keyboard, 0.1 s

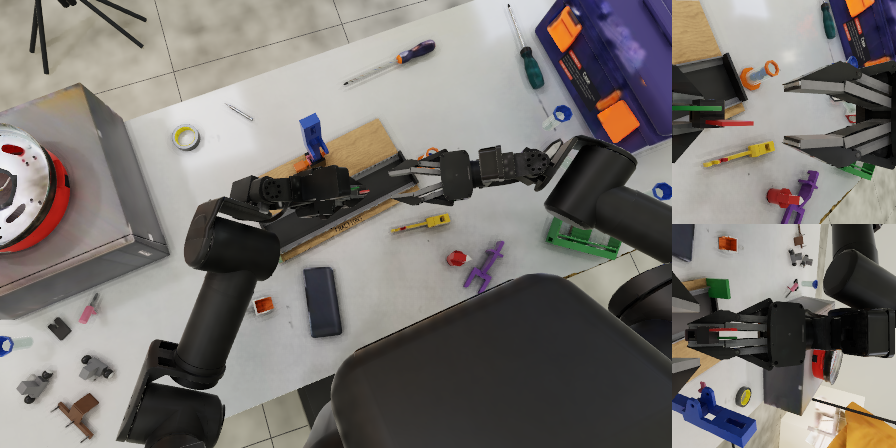R 110 650 195, -95 32 -5, -11 -17 98, 34. L 33 702 196, 74 65 20, 11 17 -98, 13. Camera 893, 0 98 19, 100 0 0

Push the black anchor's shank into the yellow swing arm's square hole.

R> a8 f3 s1 x1 L> x13
